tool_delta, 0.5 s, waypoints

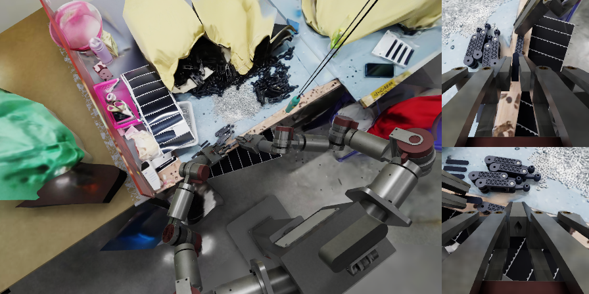R 94 1367 422, -43 82 39, 67 0 74, 0. L 20 1358 373, 48 74 47, 67 4 -74, 10. Camera 1406, 0 96 27, 100 0 0

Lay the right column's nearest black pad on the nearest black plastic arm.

R500500500500500500500 L520505521502501501499
